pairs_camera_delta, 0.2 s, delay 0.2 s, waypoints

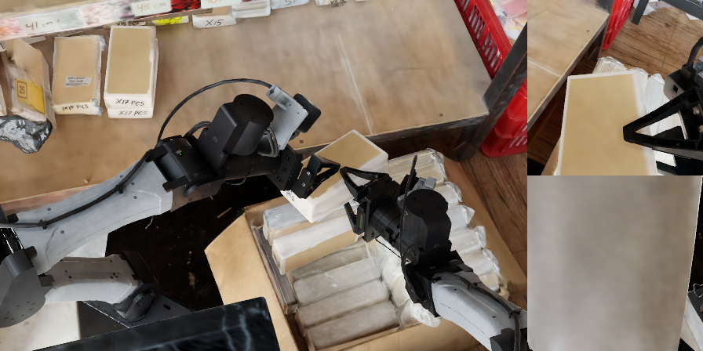R 144 15 1000, -56 -55 61, 7 71 70, 53. L 76 -41 917, 77 -12 63, 56 59 -58, 98. Camera 1261, 0 -44 -90

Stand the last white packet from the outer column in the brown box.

R: position x=+0 y=+29 z=-5 rotation rx=-18.0 ry=+11.9 rz=-2.5 grip=-21 | L: position x=-79 y=-53 z=+71 rotation rx=+3.5 ry=-17.8 rz=-10.6
